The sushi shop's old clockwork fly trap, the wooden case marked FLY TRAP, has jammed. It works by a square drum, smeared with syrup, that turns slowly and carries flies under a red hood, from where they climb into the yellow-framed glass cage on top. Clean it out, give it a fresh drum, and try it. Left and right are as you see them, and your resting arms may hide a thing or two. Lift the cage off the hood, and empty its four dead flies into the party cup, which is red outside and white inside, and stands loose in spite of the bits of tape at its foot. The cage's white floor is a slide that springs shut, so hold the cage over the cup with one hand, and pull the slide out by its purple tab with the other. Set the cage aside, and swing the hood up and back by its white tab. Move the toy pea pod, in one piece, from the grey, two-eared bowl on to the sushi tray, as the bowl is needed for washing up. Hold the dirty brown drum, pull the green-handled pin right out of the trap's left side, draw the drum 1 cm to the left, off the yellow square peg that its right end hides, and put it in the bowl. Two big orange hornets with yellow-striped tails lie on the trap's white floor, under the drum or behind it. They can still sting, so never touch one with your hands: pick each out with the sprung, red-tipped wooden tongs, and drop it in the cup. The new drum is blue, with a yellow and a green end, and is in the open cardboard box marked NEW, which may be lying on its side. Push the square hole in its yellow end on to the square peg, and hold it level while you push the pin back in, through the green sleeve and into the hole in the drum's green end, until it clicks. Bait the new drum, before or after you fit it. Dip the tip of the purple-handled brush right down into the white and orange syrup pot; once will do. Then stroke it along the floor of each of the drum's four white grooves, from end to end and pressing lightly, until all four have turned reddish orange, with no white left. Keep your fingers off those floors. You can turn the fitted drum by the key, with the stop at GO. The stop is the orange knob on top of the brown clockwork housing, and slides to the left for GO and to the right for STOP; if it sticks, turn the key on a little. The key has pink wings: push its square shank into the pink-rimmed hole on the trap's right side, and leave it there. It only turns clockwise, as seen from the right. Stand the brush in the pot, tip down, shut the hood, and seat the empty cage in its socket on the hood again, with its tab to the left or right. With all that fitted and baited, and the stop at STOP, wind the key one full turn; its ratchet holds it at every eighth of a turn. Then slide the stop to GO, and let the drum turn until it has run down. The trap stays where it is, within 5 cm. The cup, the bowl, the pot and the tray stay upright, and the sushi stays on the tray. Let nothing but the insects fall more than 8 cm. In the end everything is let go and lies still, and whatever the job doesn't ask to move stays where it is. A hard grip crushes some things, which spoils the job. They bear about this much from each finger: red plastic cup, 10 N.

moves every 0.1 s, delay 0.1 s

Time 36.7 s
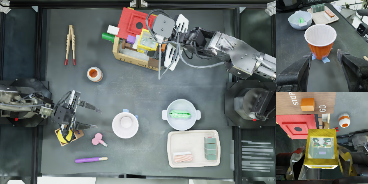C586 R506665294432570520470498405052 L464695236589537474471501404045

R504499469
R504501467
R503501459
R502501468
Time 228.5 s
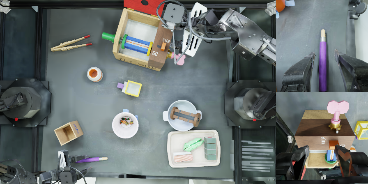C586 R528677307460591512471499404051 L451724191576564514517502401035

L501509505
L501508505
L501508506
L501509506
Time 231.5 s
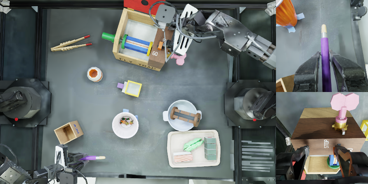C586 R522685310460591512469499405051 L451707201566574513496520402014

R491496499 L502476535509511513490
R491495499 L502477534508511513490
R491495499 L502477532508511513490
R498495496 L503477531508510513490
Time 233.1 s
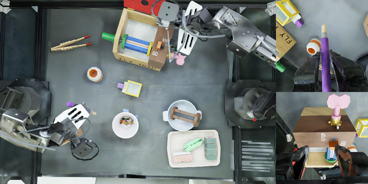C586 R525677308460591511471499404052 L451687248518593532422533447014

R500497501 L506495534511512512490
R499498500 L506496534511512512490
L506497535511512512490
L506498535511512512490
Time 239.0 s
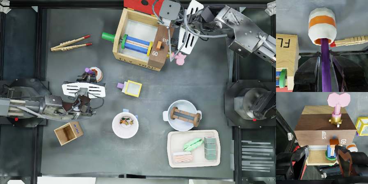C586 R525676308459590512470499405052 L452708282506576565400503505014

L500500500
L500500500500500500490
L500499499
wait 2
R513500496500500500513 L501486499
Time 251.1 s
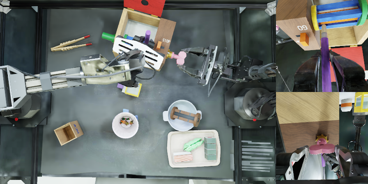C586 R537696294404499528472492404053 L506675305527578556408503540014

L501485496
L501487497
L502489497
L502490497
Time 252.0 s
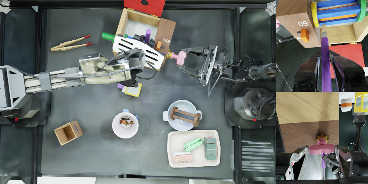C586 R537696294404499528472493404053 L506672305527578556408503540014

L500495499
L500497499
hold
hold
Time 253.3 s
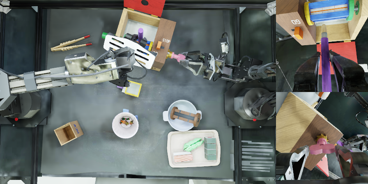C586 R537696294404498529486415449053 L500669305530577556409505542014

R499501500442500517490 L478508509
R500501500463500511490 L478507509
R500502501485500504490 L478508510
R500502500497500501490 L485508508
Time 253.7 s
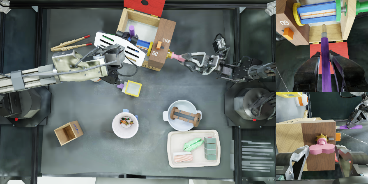C586 R537697294405499530503400505053 L493669307530577556409505542014

L492508505
L496509503
L497509503
L497514503
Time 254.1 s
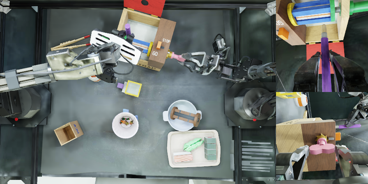C586 R537697294405498530504400506053 L491669308530577556409505542014

L497519504
L498520503
L499520503
L498518503
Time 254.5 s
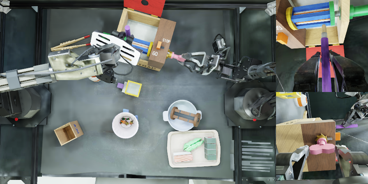C586 R537697294405498530504400507053 L491673308530577556409505542014

L498517503
L499515503
L499514503
L499513503
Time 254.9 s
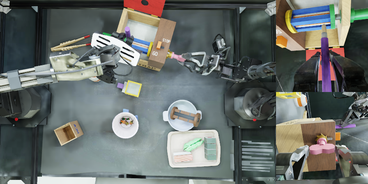C586 R537697294405498530504400507053 L491675308531577556409505542014

L499512503
L499512503
L499511503
L500512503
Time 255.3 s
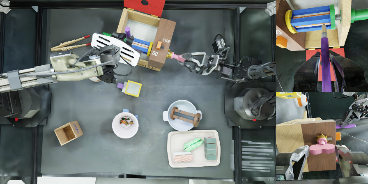C586 R537697294405498530504400507053 L491676308530577556409505542014

L501509502
L505506500
L508503498
L511503496
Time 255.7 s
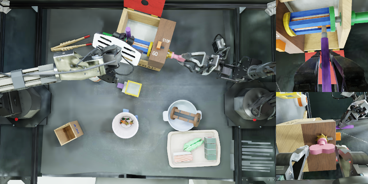C586 R537697294405498530504400507053 L491677308529577556409504541014

L513502495
L514502493
L515502491
L516501491
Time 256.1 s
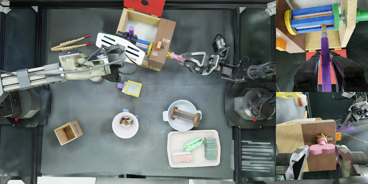C586 R537697294405498530504400507053 L494677309527577557408503540014

L517502489
L517502489
L517501488
L517501488
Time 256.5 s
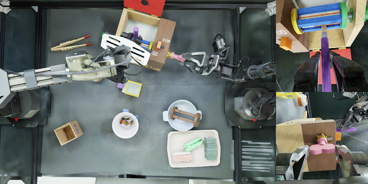C586 R537697294405498530504400507053 L497677308527577557408503540014

L516501488
L516502488
L517502488
L517501488
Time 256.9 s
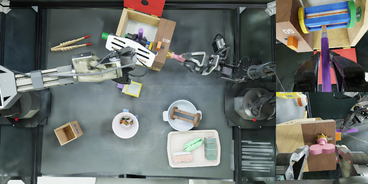C586 R537697294405498530504400507053 L501677307527577558408503540014

L517501488
L516501488
L516502487
L512501489
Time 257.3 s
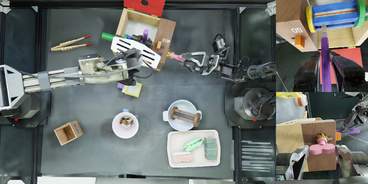C586 R537697294405498530504400507053 L505677306527577558408502540014

L509502490
L506496491
L505492491
L504490491
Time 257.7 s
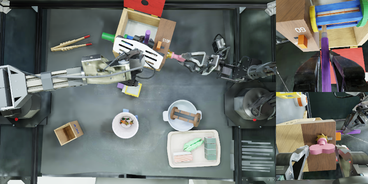C586 R537697294405498530504400507053 L506677306527577557408503539014

L503489493
L502486495
L502486496
L502484496
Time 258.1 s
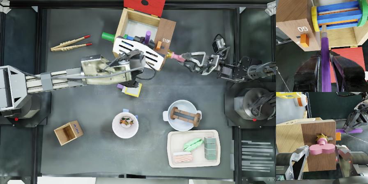C586 R537697294405498530504400507053 L506676305526578556408502540014

L501483496
L501486496
L502487496
L502489496
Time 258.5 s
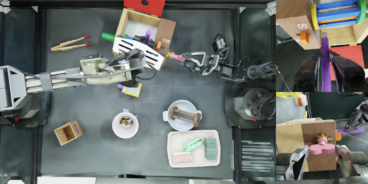C586 R537697294405498530504400507053 L506674305526578556408502540014

L503489497
L502489497
L502490496
L502492497
L501492497
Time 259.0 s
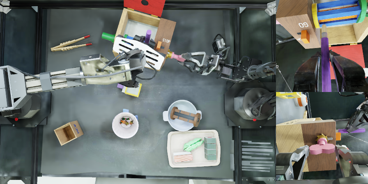C586 R537697294405498530504400507053 L506673304527578556408502540014

L501494498
L500496499
L499498501
hold
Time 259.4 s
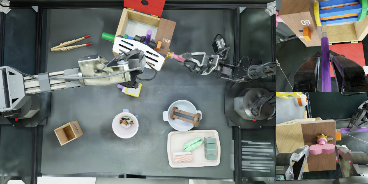C586 R537697294405498530504400507053 L507671304528578556409504541014

hold
hold
hold
R500500500478500506490 L493501502
R500500500457500512490 L487501504
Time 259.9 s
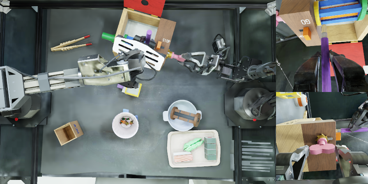C586 R537697294405498530505401511053 L506671304528578556409504541014

R500500500445500516490 L482502505
R500500500443500517490 L479504508
R500500500443500517490 L479506510
R500500500442500517490 L479506510
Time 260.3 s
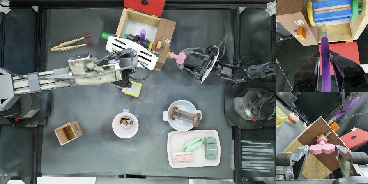C586 R537697294405499530525439576053 L501670305530577556409505542014

R500500500442500517490 L479506509
R500501500442500517490 L478506509
R500501499463500510490 L478507509
R500501500485500504490 L479506509
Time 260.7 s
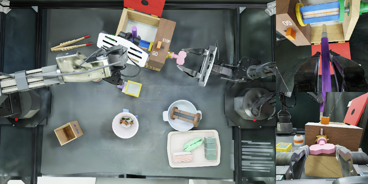C586 R537697294405499530530499595053 L495670306530577556409505542014

R501501499496500501490 L485506507
L492506505
L497508503
L498508503
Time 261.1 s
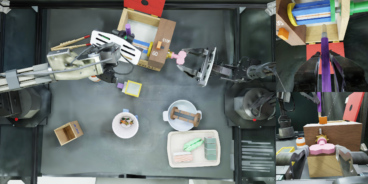C586 R537697294405500530530506595053 L491669308530577556409505541014

L498514503
L498519503
L499520503
L498520504
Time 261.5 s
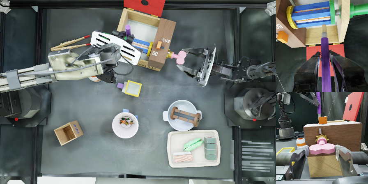C586 R537697294405499530530507595053 L491672307530577556409505542014

L498519504
L499518503
L499515503
L499514503
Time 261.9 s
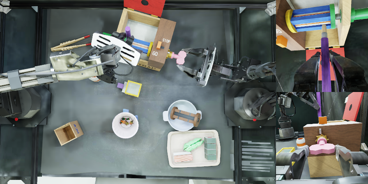C586 R537697294405499530530507595053 L491675308530577556409505542014

L499512503
L499511503
L499511503
L499511502
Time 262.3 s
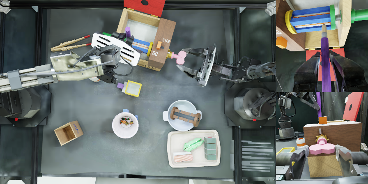C586 R537697294405499530530508595053 L491676308530577556409505542014

L501508502
L502505501
L506502500
L509502499
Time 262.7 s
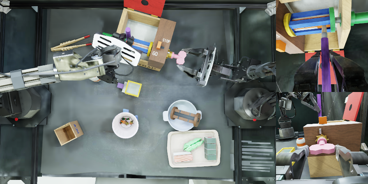C586 R537697294405499530530508595053 L491677308529578556409504541014

L512503497
L514502495
L514502494
L515503492
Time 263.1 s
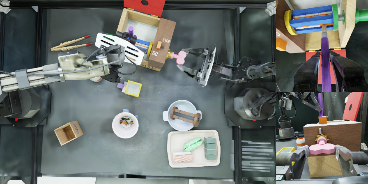C586 R537697294405500530530508595053 L493677309527577557408503540014

L516502490
L517502489
L517502488
L517502488
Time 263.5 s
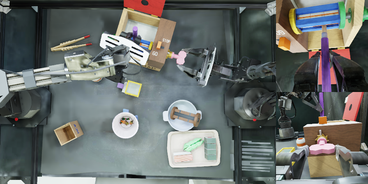C586 R537697294405499530530508595053 L497677309527577558408503540014

L517502488
L517502487
L517501487
L516502487
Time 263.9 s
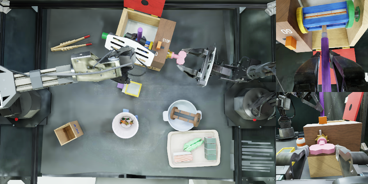C586 R537697294405499530530508595053 L500677308527577558408502540014

L516502487
L517501487
L518502486
L517502487
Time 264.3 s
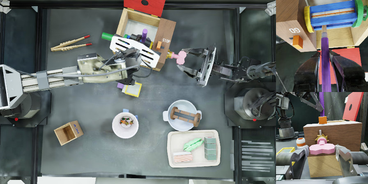C586 R537697294405499530530508595053 L504677307527577558408502540014

L513502488
L509502489
L506496490
L504493490
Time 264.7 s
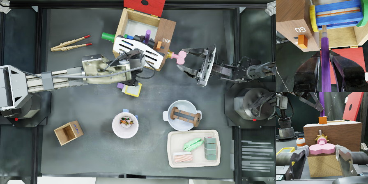C586 R537697294405499530530508595053 L506677306527577558408502539014

L504491491
L503488492
L502486496
L502485497
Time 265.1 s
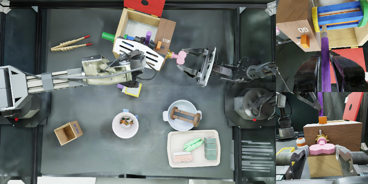C586 R537697294405499530530508595053 L506676305526578556408502540014

L502483497
L501483496
L501485497
L501487497
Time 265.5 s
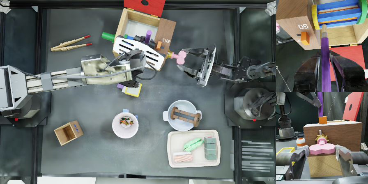C586 R537697294405499530530508595053 L506674305526578556408502540014

L502489496
L502488496
L502490496
L501493498
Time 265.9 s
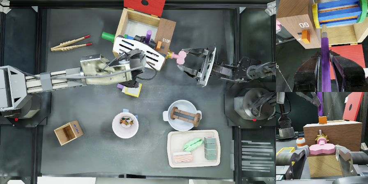C586 R537697294405499530530508595053 L507673304527578556409503540014

L500495499
L500497500
hold
hold
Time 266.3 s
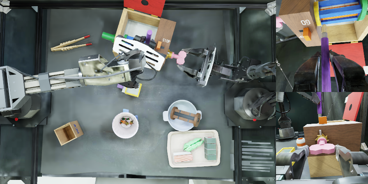C586 R537697294405499530530508595053 L507671304528578556409503541014

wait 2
R499500500479500506490 L494500503
R500500500457500512490 L487500505
R500499500445500516490 L482502506
R500500501443501517490 L479505508
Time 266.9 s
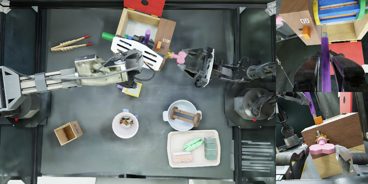C586 R537697294404500529525551583053 L504670304530577556409505542014

R500499501442501517490 L478506510
R500500500442500517490 L478507509
R500500500442500517490 L478507509
R500500500441500517490 L478507509
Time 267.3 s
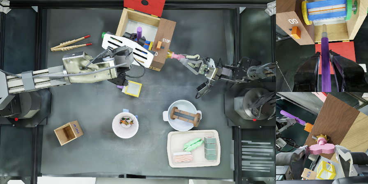C586 R537697293404500529510593534053 L499669306530577556409505542014

R500500500463500511490 L478507509
R500500500484500504490 L478507509
R500500500496500501490 L485508507
L491509505
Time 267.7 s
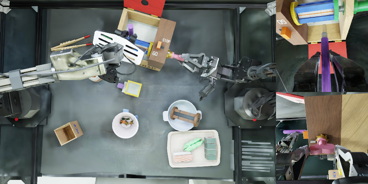C586 R537696293404500529498600495053 L492669308530577556409505542014

L496509503
L497509503
L497514503
L497520503
